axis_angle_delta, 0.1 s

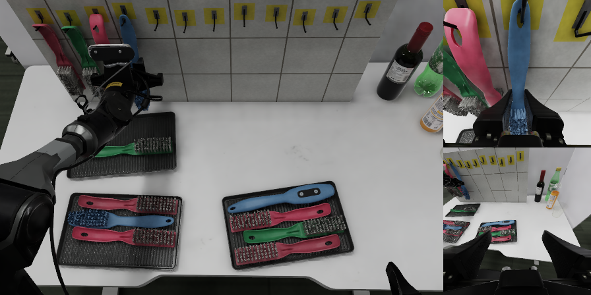R 102 -283 259, 86 16 -48, 13 -99 -10, 99. L 533 228 202, 91 1 -41, 1 -100 -1, 22. Camera -6 -2 853, 46 4 -89, 3 -100 -3

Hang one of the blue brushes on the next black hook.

right position: 0.0 0.0 0.0
left gripper: 3.8
